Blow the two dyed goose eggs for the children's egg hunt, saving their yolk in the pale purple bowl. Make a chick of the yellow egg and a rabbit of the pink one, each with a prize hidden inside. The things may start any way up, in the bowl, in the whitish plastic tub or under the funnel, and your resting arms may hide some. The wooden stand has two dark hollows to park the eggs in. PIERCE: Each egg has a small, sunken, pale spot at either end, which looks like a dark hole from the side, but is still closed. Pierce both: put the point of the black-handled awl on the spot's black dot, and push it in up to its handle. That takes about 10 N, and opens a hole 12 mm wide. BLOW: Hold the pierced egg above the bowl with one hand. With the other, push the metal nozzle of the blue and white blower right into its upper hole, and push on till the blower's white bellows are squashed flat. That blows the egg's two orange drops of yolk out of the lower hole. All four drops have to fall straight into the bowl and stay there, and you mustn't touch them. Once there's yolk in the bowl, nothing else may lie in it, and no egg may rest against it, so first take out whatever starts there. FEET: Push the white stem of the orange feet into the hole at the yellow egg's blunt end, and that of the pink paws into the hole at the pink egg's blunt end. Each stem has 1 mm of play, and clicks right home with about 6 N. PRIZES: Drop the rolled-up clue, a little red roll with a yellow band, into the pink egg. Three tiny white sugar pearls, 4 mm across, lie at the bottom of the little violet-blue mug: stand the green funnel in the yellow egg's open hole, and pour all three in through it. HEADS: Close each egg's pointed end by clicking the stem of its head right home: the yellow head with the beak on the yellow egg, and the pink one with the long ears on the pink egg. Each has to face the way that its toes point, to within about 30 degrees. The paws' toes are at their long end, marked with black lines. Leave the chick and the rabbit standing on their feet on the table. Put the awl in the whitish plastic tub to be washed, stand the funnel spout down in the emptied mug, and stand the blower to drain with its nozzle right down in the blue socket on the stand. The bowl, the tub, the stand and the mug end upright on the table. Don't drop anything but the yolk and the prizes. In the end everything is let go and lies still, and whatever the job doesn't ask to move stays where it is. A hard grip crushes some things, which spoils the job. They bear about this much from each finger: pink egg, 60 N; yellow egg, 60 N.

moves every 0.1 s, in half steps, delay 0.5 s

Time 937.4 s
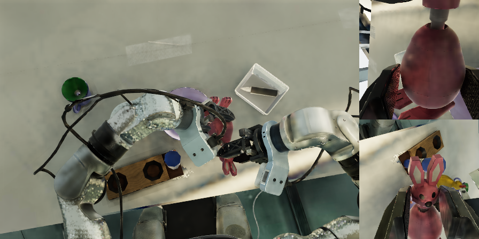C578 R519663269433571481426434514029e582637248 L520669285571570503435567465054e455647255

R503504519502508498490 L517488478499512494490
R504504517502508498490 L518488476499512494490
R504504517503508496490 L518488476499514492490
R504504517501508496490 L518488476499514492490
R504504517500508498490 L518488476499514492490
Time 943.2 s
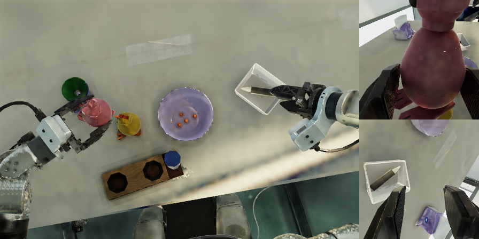C578 R547664299440573533437431536040e584635243 L461655290575515564562514423054e428649214

L451562478496482499490
L451566476494484499490
L451568474494484499490
L452572472494484499490
L456574471492486501490
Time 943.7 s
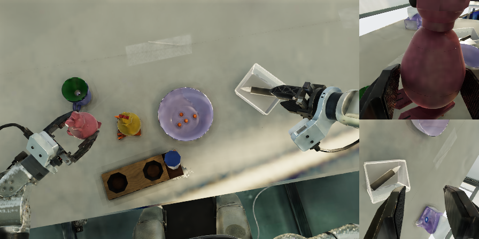C578 R547664299440573533437432536040e584635243 L450668286566515574574506433054e429653208

L461566474492488501490
L473548478493492503490
L483542481493496503490
L487540482495498503490
L489542482493498503490
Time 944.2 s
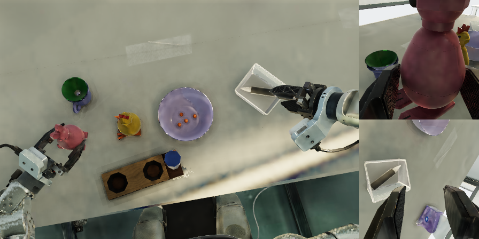C578 R547664299440573533437432536040e584634243 L440681282556514582583501444054e431659206

L489536482493498503490
L492530485493500503490
L496524485495502503490
L500524486495502503490
L502528486495502503490
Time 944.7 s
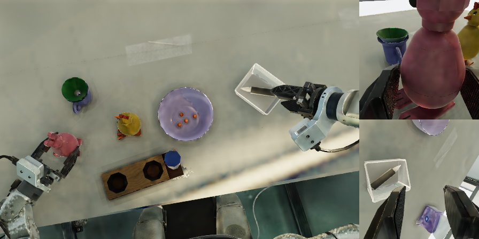C578 R547664299440573533437432536040e584634243 L435688280550514585586498449054e433664206

L502530486495504503490
L500528486495504505490
L500524486493504505490
L502518486493504505490
L506516489493504503490
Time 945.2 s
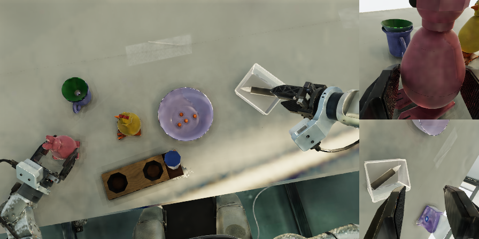C578 R547664299440573533437432536040e584634243 L434692279549514586587498451054e435666207

L506514489493504503490
L506514489495504503490
L506514487495504503490
L504512488495504503490
L504512488495504503490
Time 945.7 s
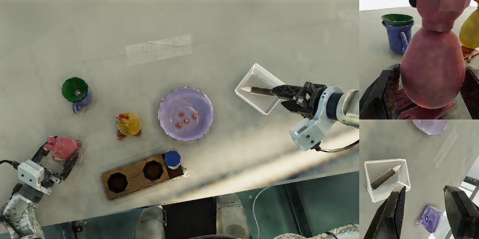C578 R547664299440573533437432536040e584634243 L433694279549514586587498451054e435668208

L502514486493504503490
L504514486493504503490
L504512488493504503490
L504512488493504503490
L504512486495504503490
L504512486495504503490
L502512488495502505490
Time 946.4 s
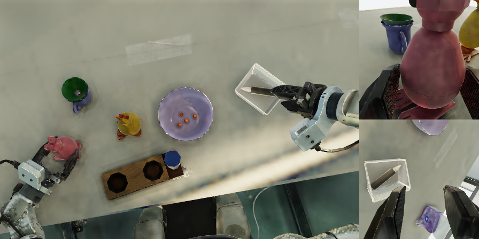C578 R547664299440573533437432536040e584634243 L434694279549514586587498451054e436668208

L502512488495502503490
L504512486495504503490
L504512486495504503490
L504512486495504503490
L502512488495504503490
L502512488493504503490
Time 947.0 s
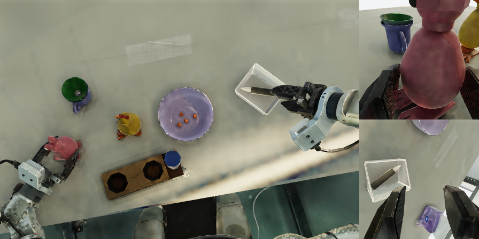C578 R547664299440573534437432536040e584634243 L433694279549514586587498451054e436668208

L502512488493502503490
L504512486495502503490
L504512488495504503490
L502512488495504505490
L502512488495504503490
L504520486495504503490
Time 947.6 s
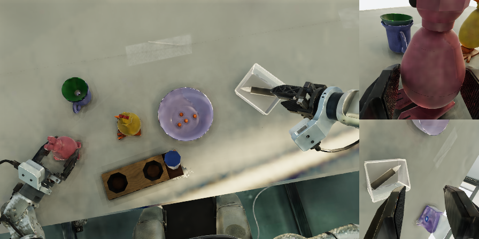C578 R547664299440573534437432536040e584634243 L434694279549514586587498451054e436668208

L504526486495504503490
L504524486493504505490
L504524486493504505490
L504524486493504505490
L502520486495504503490
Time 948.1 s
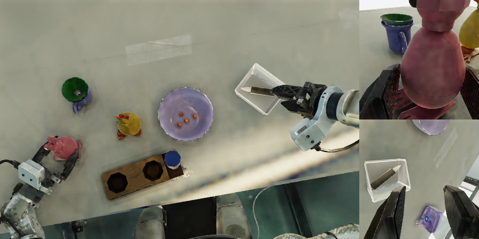C578 R547664299440573534437432536040e584634243 L433694279549514586587498451054e436668209

L504520484493504503490
L504520484491504503490
L504518484491504503490
L504520484491504503490
L504518484491504503490
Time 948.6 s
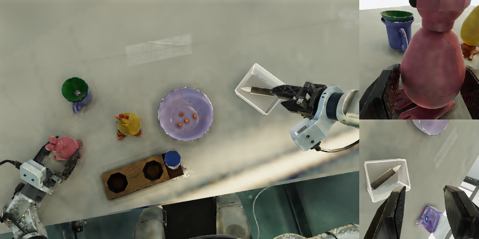C578 R547664299440573534437432536040e584634243 L433695280549514586587499451054e437669210

L504520484491504503490
L504518484491504503490
L504520484491504503490
L504518484491504503490
L504518484491504503490
L504520484491504503490
L504518484491504503490
L504518484491504503490
L504518484491504503490
L504518484491504503490
L504520484491504503490
L504518486491502503490
L504518488494502501490
L504518488494504501490
L504518488494502501490
L504518488492502501490
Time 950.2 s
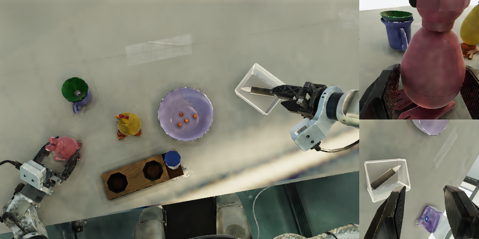C578 R547664299440573534437432536040e584634243 L433695279549514586587499451054e437669210

L504516488492502501490
L504518488492502501490
L504518488492502501490
L504516488492502501490
L504516488492502501490
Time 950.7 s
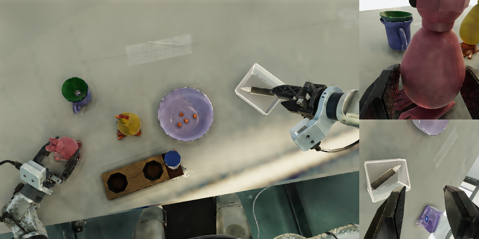C578 R547664299440573534437432536040e584634243 L433695279549513586587500451054e437669210

L504518486492504501490
L504518486494504501490
L504518488494502501490
L504518488494502501490
L504518488492502501490
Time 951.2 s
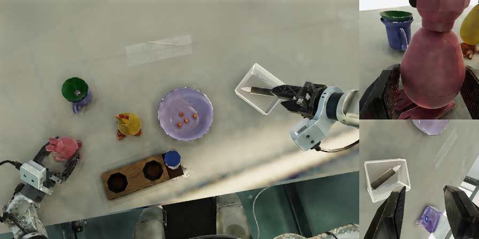C578 R547664299440573534437432536040e584634243 L433695279549514586587499451054e437669210

L504518488492502501490
L504516488492502501490
L504518488492502501490
L504518488492502501490
L504516488494502501490
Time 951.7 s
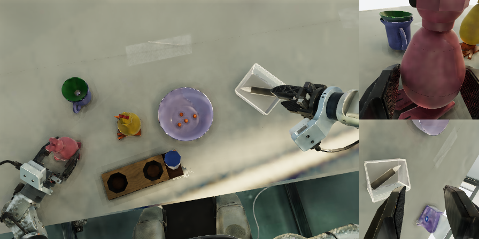C578 R547664299440573534437432536040e584634243 L433695279549514586587500451054e437669210

L504518488494502501490
L504516488494502501490
L504518488492502501490
L504518488492502501490
L504516488492504501490
L504516488492504501490
L504518488492502501490
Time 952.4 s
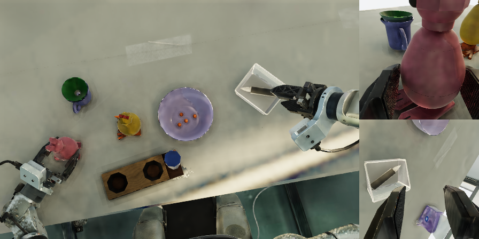C578 R547664299440573534437432536040e584634243 L433695279549514586587500451054e437669210

L504518488494502501490
L504516488494502501490
L504518488492502501490
L504518488492502501490
L504516488492502501490
L504516488492502501490
L504516488492504501490
L504516488494504501490
L504518488494502501490
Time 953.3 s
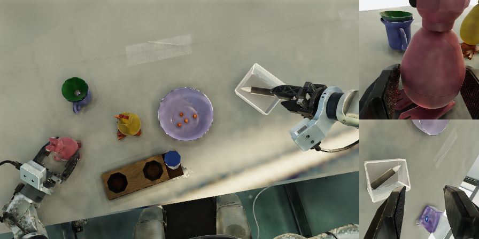C578 R547664299440573534437432536040e584634243 L433695279549514586587500451054e437669210

L504518488494502501490
L504518488494502501490
L504518488492502501520
L504518488492502501520
L504516488492502501517
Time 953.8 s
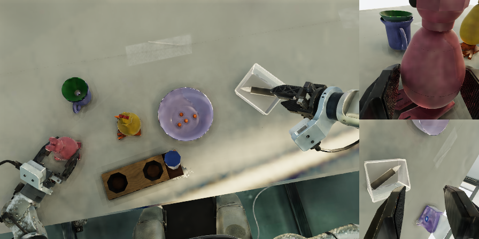C578 R547664299440573534437432536040e584634243 L433695279549514586587499451054e437669210

L503512490496502501500
L504512488496504501500
L503512490495502503500
L503512490495502503500
L505512491496502501500
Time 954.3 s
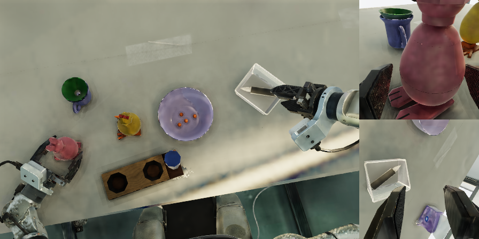C578 R547664299440573534437432536040e584634243 L433696279549514586587499451072e437669210

L503512490496504501500
L492504472494504501500
L482498457493502503500
L476490446
L473482449
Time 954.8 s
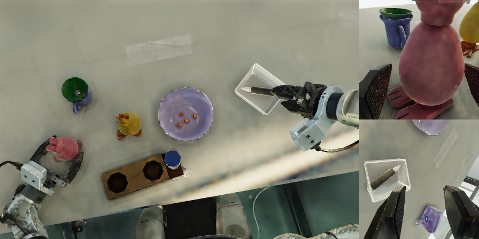C578 R547664299440573534437432536040e584634243 L434696279549514586587499451073e436669209

L473472449
L473464451
L473456449500502500509
L472452447500502498509
L479468462500500498505
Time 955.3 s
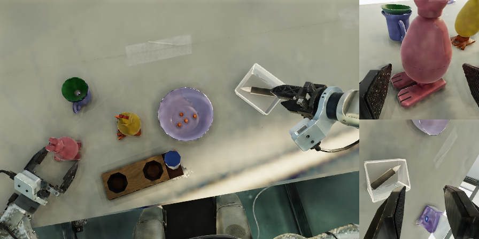C578 R547664299440573534437432536040e584634243 L430695271549517585587498450073e435666205

L491486482
L497498493
L497504491
L499504492
L499506492
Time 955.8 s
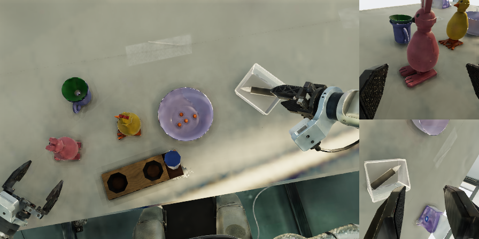C578 R547664299440573534437432536040e584634243 L424686261550516585587499450080e433661198

L497506491
L497506491
L497506491
L497508491
L497508491
L497506491
